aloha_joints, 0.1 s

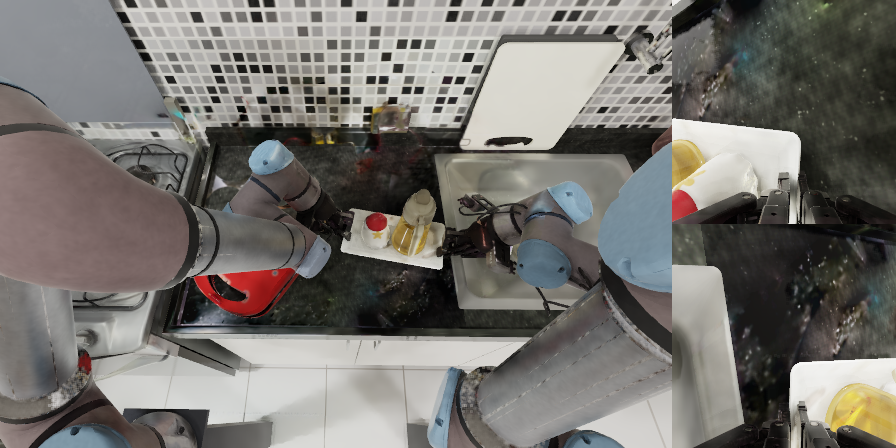R joints 63 -74 138 -143 -61 -19, 425 -253 174, 8 50 -86, 15 85 50, 8. L joints 52 -57 117 -165 -116 -31, 470 -14 174, -9 -49 -87, 14 86 -50, 8. Camera 74 -4 948, 48 1 -87, 1 -100 -1
[0.914, -0.989, 2.044, -2.873, -2.028, -0.535, 0.09, 1.105, -1.296, 2.411, -2.504, -1.071, -0.333, 0.09]

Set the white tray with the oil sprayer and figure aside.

[0.904, -0.986, 2.056, -2.894, -2.026, -0.545, 0.00, 1.093, -1.294, 2.426, -2.517, -1.073, -0.347, 0.00]
